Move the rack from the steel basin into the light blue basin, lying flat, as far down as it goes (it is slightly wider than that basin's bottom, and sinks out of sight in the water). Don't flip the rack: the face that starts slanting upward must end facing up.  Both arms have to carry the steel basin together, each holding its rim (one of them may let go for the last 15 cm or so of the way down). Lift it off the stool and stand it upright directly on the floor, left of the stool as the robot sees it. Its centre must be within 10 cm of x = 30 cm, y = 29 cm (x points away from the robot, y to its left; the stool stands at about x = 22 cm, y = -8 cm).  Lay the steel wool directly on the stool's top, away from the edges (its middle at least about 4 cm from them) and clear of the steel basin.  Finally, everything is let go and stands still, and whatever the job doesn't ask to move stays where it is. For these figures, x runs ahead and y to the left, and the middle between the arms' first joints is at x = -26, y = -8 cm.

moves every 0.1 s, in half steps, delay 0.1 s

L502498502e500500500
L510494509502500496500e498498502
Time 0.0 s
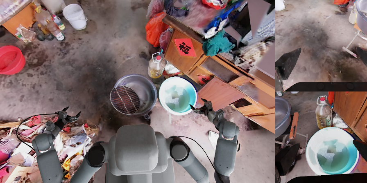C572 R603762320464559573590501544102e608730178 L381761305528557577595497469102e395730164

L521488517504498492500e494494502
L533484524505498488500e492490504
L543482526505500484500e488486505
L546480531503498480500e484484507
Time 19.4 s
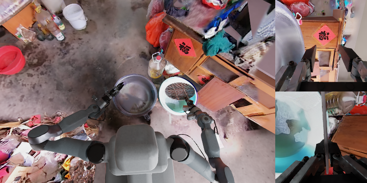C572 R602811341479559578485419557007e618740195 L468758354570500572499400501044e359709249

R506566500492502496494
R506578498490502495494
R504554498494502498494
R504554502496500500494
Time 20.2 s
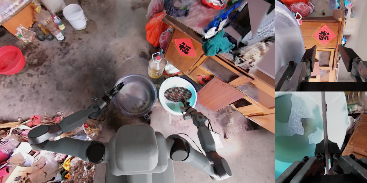C572 R602835342481564574485424563007e619746204 L468758354570500572499400501044e359709249

R504542502
R504542500496502498494
R504536498
R504526498
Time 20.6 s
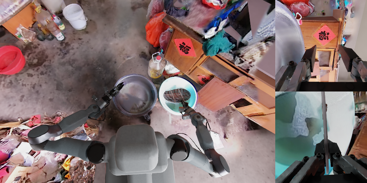C572 R602842342482565574484424563007e619749207 L468758354570500572499400501044e359709249

R504522498
R502520498
R502516498
R502514498498498500494
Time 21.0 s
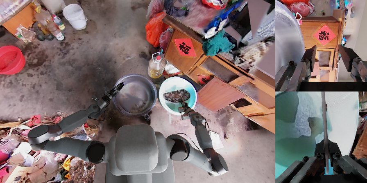C572 R602846343482566573484425564007e619751208 L468758354570500572499400501044e359709249

R502514498
R504514500
R504514498
R502508498
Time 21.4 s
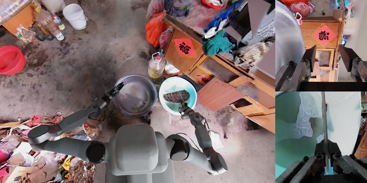C572 R602848343482566573484425564007e618752209 L468758354570500572499400501044e359709249

R502506496
R502504498
R502504498
R502504498
R502504498
R502504498
hold
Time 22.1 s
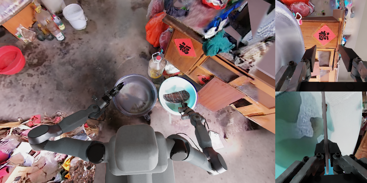C572 R603849343482566573484425564007e618753209 L468758354570500572499400501044e359709249

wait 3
R500500498496500498514
R500500496492500498510
R502510492486500497508
R505524486480500495500
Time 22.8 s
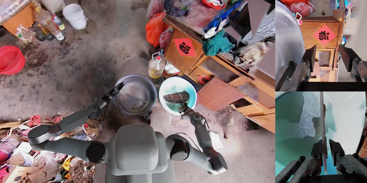C572 R603850342483569570483428567016e619752210 L468758354570500572499400501044e359709249

R505536482474500493510
R503542480468500492510
R503542486468500492517
R505542488468500492512
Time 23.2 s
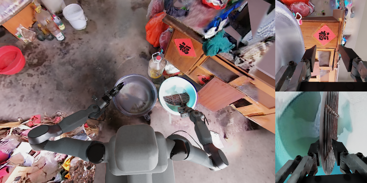C572 R604858338486583555480444580026e621753217 L468758354570500572499400501044e359709249

R505544490466500492518
R504544494465500490512
R506540496465500490518
R504538496464500492512
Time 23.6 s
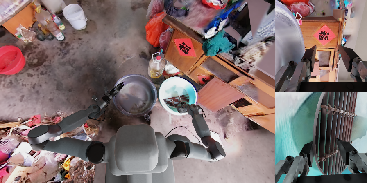C572 R604867335492595532477467592046e621757229 L468758354570500572499400501044e359709249

R505528490468502492516
R505514488472502492510
R507494484478500495508
R507478484484500495500
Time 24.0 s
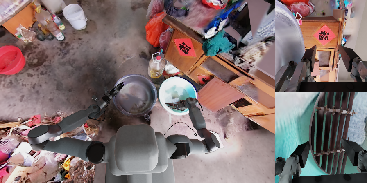C572 R605871332497599510476489596063e619762240 L468758354570500572499400501044e359709249

R507436488502500500494
R500398496518500505493
R500382496524498503486
R488384493524496505490
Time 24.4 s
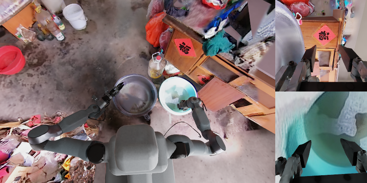C572 R606857331496599514477485596058e624754235 L468758354570500572499400501044e359709249

R473392486522492507490
R463394486522488507494
R445402483520484507500
R435406480520482509500
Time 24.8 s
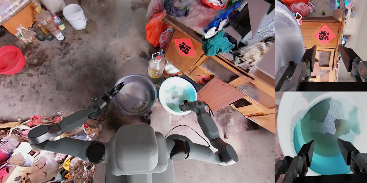C572 R600835330490595530473468591047e629739222 L468758354570500572499400501044e359709249

R425406482519480511500
R425408480520480509500
R425408482520480509500
R423410480518480509500e477498447
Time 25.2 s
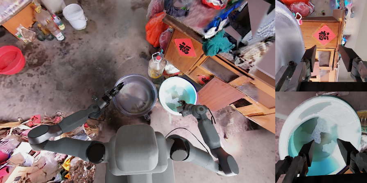C572 R586816327478589541464454581047e625738209 L468758354570500572499400501044e359709249

R425408482518480509500e479496455
R425408480520480509500
R427410480520480509500
R425410480518480509500
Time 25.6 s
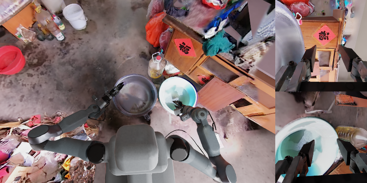C572 R571797323466580548457441568047e621739199 L468758354570500572499400501044e359709249

R425408482520480509500
R427410482520480509500
R457448487510488505500
R488484495
